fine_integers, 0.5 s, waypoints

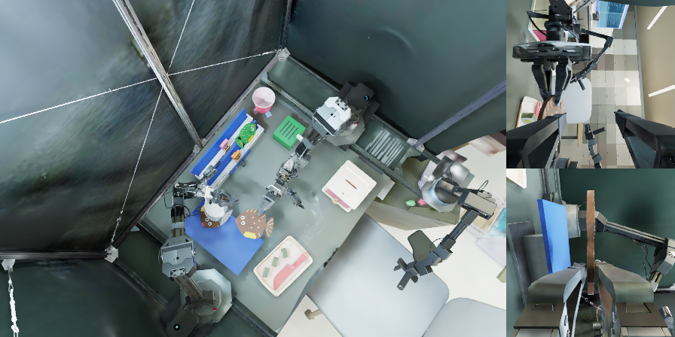R 30 82 154, -12 99 1, 3 0 100, 7. L 119 108 228, -88 -48 0, 0 -1 100, 56. Camera -40 195 1511, 14 -17 -97, -78 -62 -1
3044,8203,15399,994,-21367,-21482,668,11884,10787,22753,14106,-8319,-8416,5636

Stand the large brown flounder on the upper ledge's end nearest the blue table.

3274,4050,17751,4969,-19219,-19242,0,11781,10789,23336,14100,-8374,-8362,5710
